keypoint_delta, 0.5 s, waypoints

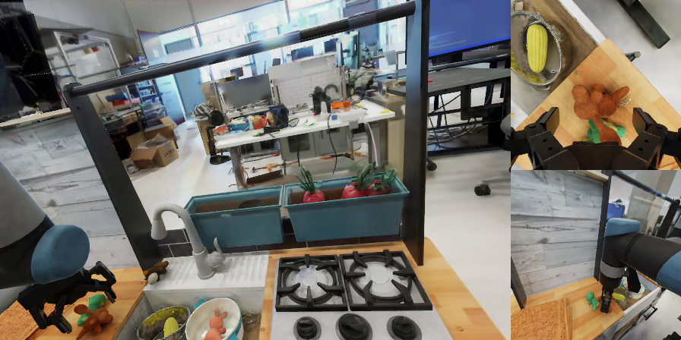R -467 425 393, 6 100 3, -78 7 -62, 85. Camera 625, -8 38 92, 98 21 0

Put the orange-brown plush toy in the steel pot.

R503517501467504475530498524
